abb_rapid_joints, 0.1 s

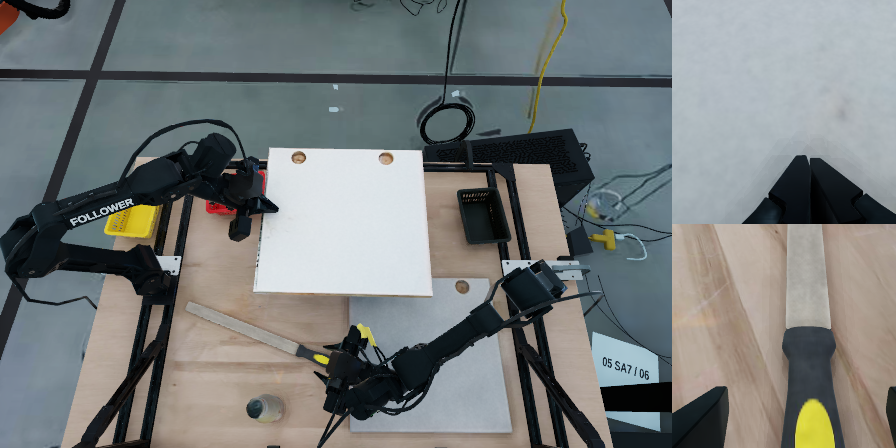R joints 32 127 81 -1 41 32, -181 43 63, 29 77 -56, 95 -32 4, 53. L joints 34 67 54 -34 24 22, 119 158 224, 1 -75 -66, -100 -2 1, 0. Camera -274 12 1025, 41 1 -91, 2 -100 0
T_ROB_R: MoveAbsJ [31.9,127.0,81.0,-0.5,41.4,32.4], vmax, fine, tool0;
T_ROB_R: g_MoveTo 53.0;
T_ROB_L: MoveAbsJ [33.6,66.6,54.0,-33.7,24.1,22.4], vmax, fine, tool0;
T_ROB_L: g_MoveTo 0.0;

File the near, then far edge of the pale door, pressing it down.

T_ROB_R: MoveAbsJ [31.7,127.9,81.8,-0.6,41.7,32.8], vmax, fine, tool0;
T_ROB_R: g_MoveTo 52.0;
T_ROB_L: MoveAbsJ [33.5,66.3,53.2,-32.9,23.9,22.2], vmax, fine, tool0;
